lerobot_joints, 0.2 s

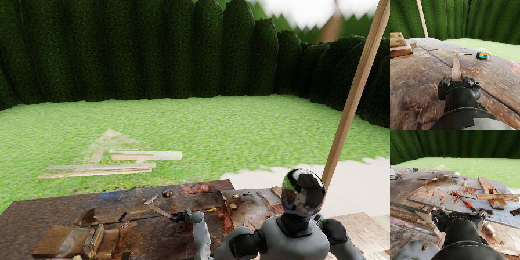R joints -122 72 70 135 21 -32 -37, 295 -331 127, 77 24 -59, 28 -96 -3, 102. L joints 51 -64 -20 -69 -48 10 -52, 634 556 12, 58 69 -43, 76 -65 0, 37. Camera -537 530 1299, 91 -14 -39, -15 -99 0
{"right_j1.pos": -121.7, "right_j2.pos": 72.0, "right_j3.pos": 70.1, "right_j4.pos": 134.7, "right_j5.pos": 21.0, "right_j6.pos": -32.1, "right_j7.pos": -37.3, "right_grip.pos": 100, "left_j1.pos": 50.9, "left_j2.pos": -64.0, "left_j3.pos": -20.1, "left_j4.pos": -68.5, "left_j5.pos": -47.8, "left_j6.pos": 10.2, "left_j7.pos": -51.8, "left_grip.pos": 37}

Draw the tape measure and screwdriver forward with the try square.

{"right_j1.pos": -121.7, "right_j2.pos": 72.0, "right_j3.pos": 70.1, "right_j4.pos": 134.7, "right_j5.pos": 21.0, "right_j6.pos": -32.1, "right_j7.pos": -37.3, "right_grip.pos": 100, "left_j1.pos": 47.5, "left_j2.pos": -63.4, "left_j3.pos": -19.0, "left_j4.pos": -63.8, "left_j5.pos": -47.3, "left_j6.pos": 9.7, "left_j7.pos": -48.0, "left_grip.pos": 0}
